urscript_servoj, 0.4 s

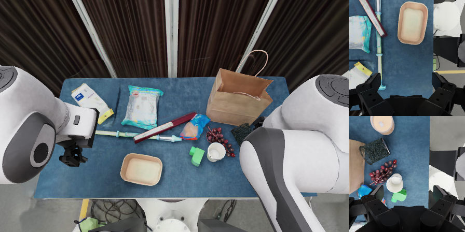R joints -1 -41 -1 -154 0 112 45, 320 -255 302, -3 1 -100, -100 2 3, 85. L joints -1 -40 1 -153 0 112 46, 331 246 310, -1 -1 -100, -100 2 1, 85. Camera 175 -19 872, 41 1 -91, 2 -100 -1
servoj([-0.0144, -0.7132, -0.0098, -2.6947, 0.0020, 1.9498, 0.7876]) # right
rq_move(0) # right
servoj([-0.0171, -0.6979, 0.0160, -2.6702, -0.0053, 1.9615, 0.8051]) # left
rq_move(0) # left

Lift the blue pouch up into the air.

servoj([-0.0268, -0.6474, -0.0732, -2.6929, -0.0521, 2.0702, 0.6335]) # left
rq_move(39) # left
